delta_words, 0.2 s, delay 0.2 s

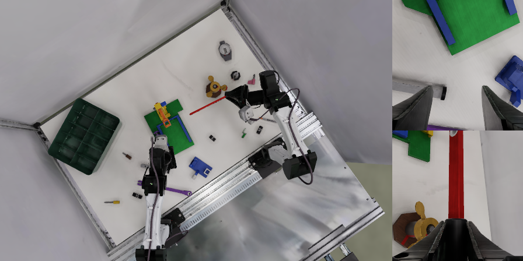R 135 1178 235, -93 36 -7, -32 -71 62, 20. L -125 1269 -18, 9 85 52, 99 -15 6, 45. Camera 1425, 0 100 8, 100 0 0

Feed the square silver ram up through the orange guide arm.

R tipaway 0 close 20 L left 14 down 21 near 21 tipnear 13 ccw 17 tipright 10 open 1
